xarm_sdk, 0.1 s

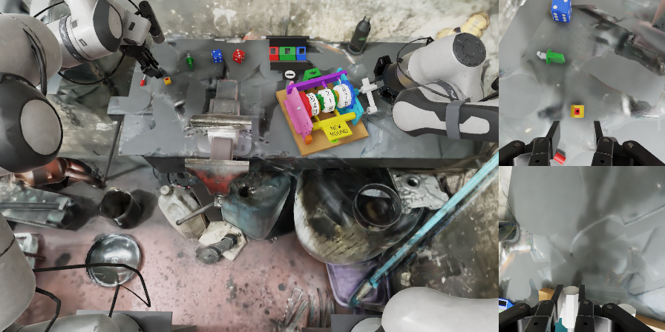R 686 -361 84, 40 16 -90, -84 -32 -43, 20. L 736 277 82, 10 -27 -96, -91 -40 2, 41. Camera 72 -2 922, 39 0 -92, 2 -100 1
right.set_servo_cartesian([685.5, -360.6, 84.0, -154.3, 0.4, -69.3])
right.set_gripper_position(197)
left.set_servo_cartesian([736.1, 276.7, 82.2, 178.9, -16.9, -65.8])
left.set_gripper_position(398)

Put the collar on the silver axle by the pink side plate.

right.set_servo_cartesian([685.4, -360.5, 84.0, -154.3, 0.6, -69.4])
right.set_gripper_position(3)
left.set_servo_cartesian([737.9, 278.1, 71.4, 179.8, -15.1, -67.1])
left.set_gripper_position(397)
